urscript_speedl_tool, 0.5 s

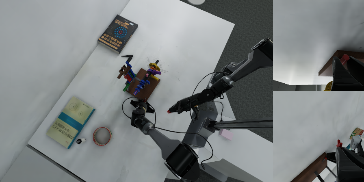R 197 785 97, -65 72 -23, -50 -65 -58, 4. L 47 845 150, 20 85 48, -92 -1 40, 21. Camera 876, 0 97 26, 100 0 0

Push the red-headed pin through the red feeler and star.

speedl(in_tool([0.000, 0.000, 0.000, 0.00, 0.00, 0.00]), a=5) # right
rq_move(255) # right
speedl(in_tool([0.009, 0.004, 0.003, -0.02, -0.28, -0.02]), a=5) # left
rq_move(199) # left
